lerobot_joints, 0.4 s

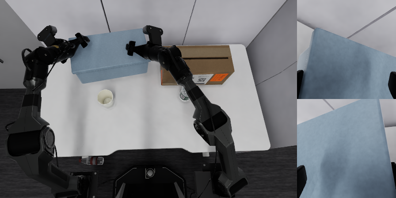R joints 31 136 -136 10 47 27, 541 46 241, 61 51 -61, 18 -83 -52, 100. L joints 7 110 -99 -28 42 -6, 542 299 262, 71 -22 -67, 23 -82 52, 100. Camera 70 18 892, 34 -1 -94, -2 -100 1
{"right_j1.pos": 31.2, "right_j2.pos": 135.8, "right_j3.pos": -135.9, "right_j4.pos": 10.3, "right_j5.pos": 46.5, "right_j6.pos": 26.7, "right_grip.pos": 100, "left_j1.pos": 7.0, "left_j2.pos": 109.8, "left_j3.pos": -99.4, "left_j4.pos": -28.5, "left_j5.pos": 42.0, "left_j6.pos": -6.3, "left_grip.pos": 100}

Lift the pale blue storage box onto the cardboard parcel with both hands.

{"right_j1.pos": 27.0, "right_j2.pos": 120.7, "right_j3.pos": -136.6, "right_j4.pos": 14.7, "right_j5.pos": 53.3, "right_j6.pos": 23.4, "right_grip.pos": 100, "left_j1.pos": -7.8, "left_j2.pos": 111.9, "left_j3.pos": -128.7, "left_j4.pos": -18.1, "left_j5.pos": 59.0, "left_j6.pos": -25.8, "left_grip.pos": 100}
